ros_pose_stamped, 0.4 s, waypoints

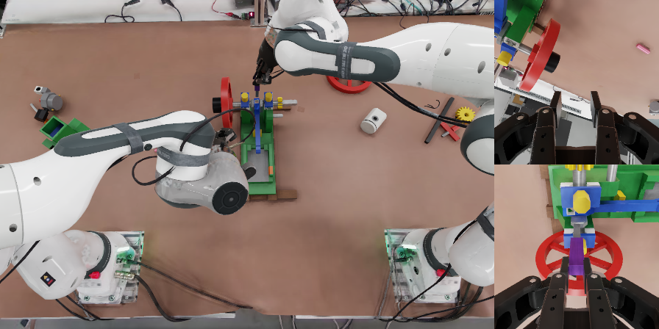R 502 17 261, -2 35 -94, -100 0 3, 16. L 308 155 265, 67 24 -70, -53 82 -22, 34. Camera -47 30 1042, 33 2 -94, -1 -100 -3
right_pose: {position: {x: 0.5019, y: 0.0168, z: 0.2611}, orientation: {x: -0.694, y: 0.698, z: 0.133, w: 0.116}}
right_gripper: {position: 0.0164}
left_pose: {position: {x: 0.3078, y: 0.1554, z: 0.2652}, orientation: {x: -0.300, y: 0.872, z: 0.006, w: 0.386}}
left_gripper: {position: 0.0341}

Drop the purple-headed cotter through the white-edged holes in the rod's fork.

right_pose: {position: {x: 0.5075, y: 0.0171, z: 0.2337}, orientation: {x: -0.704, y: 0.690, z: 0.120, w: 0.119}}
right_gripper: {position: 0.0001}
left_pose: {position: {x: 0.3226, y: 0.2054, z: 0.2296}, orientation: {x: -0.424, y: 0.855, z: 0.004, w: 0.297}}
left_gripper: {position: 0.0338}
